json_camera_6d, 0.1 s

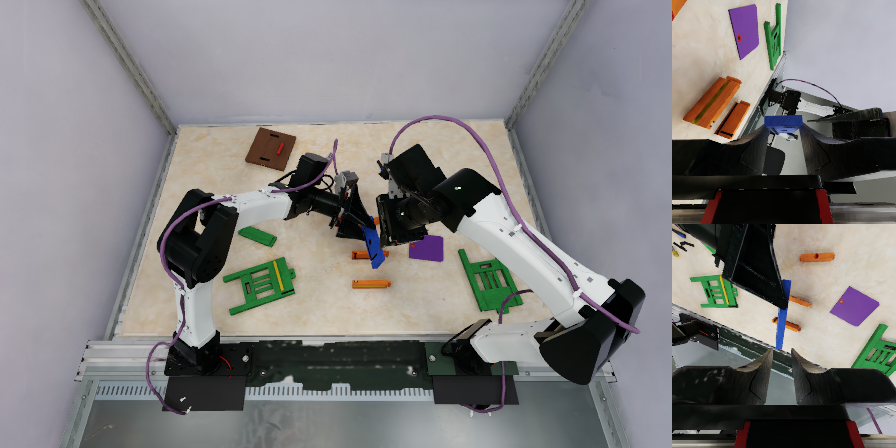R 112 34 726, -31 18 93, 93 -13 34, 28. L 76 14 814, 94 32 12, 29 -56 -78, 46. Camera 862, -3 -48 -88
{"right": {"position": [0.112, 0.034, 0.726], "rotation": [-0.179, -0.975, 0.132, 0.933, -0.126, 0.338], "gripper": 0.028}, "left": {"position": [0.076, 0.014, 0.814], "rotation": [0.186, -0.762, 0.620, 0.289, -0.561, -0.776], "gripper": 0.046}}

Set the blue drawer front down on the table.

{"right": {"position": [0.109, 0.025, 0.733], "rotation": [-0.023, -0.996, 0.082, 0.949, 0.004, 0.316], "gripper": 0.029}, "left": {"position": [0.079, 0.015, 0.815], "rotation": [0.215, -0.767, 0.605, 0.264, -0.551, -0.792], "gripper": 0.034}}
